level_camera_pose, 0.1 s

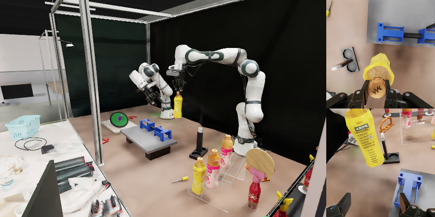R -35 392 1484, 65 71 -26, -54 20 -82, 82. L 123 281 1417, -3 100 0, -66 -3 75, 30. Camera 755, 0 28 96, 100 0 0
R491598621565571474446520418082 L531570604497600500434497575030

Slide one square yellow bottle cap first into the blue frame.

R493596620576556466450515415083 L523572610500600501440499580000
